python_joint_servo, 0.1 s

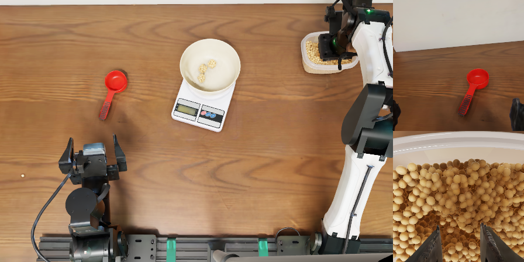R joints -9 139 123 -58 0 -12, 537 -328 75, 27 -6 -96, 5 -100 7, 28. L joints 6 1 1 -8 -4 9, 238 290 177, 98 18 -13, 15 -97 -17, 90. Camera 22 43 905, 32 1 -95, 1 -100 -1
right.servo_j([-0.153, 2.429, 2.148, -1.004, 0.007, -0.201])
right.gripper.move(0.028)
left.servo_j([0.105, 0.015, 0.016, -0.132, -0.069, 0.165])
left.gripper.move(0.090)

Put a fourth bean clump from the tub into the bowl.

right.servo_j([-0.153, 2.441, 2.145, -0.991, 0.009, -0.200])
right.gripper.move(0.029)
